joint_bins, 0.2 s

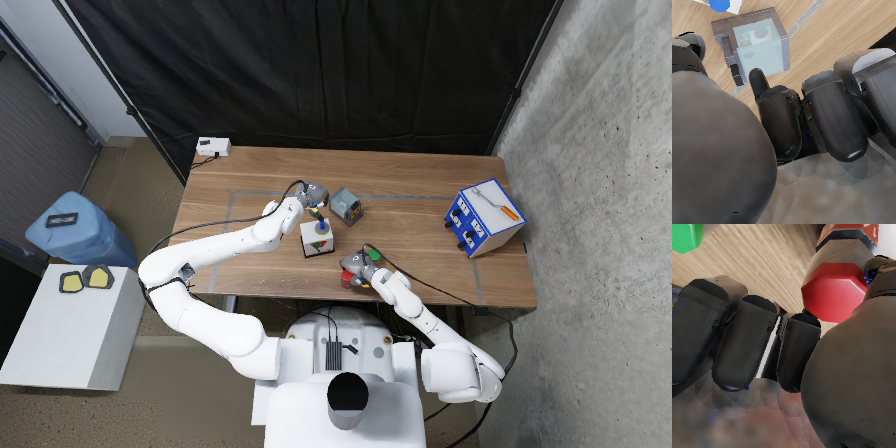R joints -63 -41 -32 -142 -65 -8 52, 360 -9 77, -1 -2 -100, -94 -33 1, 46, tips -62 -138 229, -59 -196 229, -27 -140 130, -8 -146 122, 9 -152 116. L joints -25 67 90 -137 9 41 -28, 531 98 251, -1 0 -100, 100 -8 -1, 42, tips -63 146 219, -63 199 219, -28 152 127, -8 157 118, 9 162 111. Camera -86 39 1314, 47 1 -88, 3 -100 1

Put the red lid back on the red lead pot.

127 128 127 130 127 128 126 0 128 128 128 128 128 128 128 128 128 128 128 128 128 128 128 128 128 128 128 128 128 128 116 128 128 128 128 128 128 128 128 128 128 128 128 128 128 128
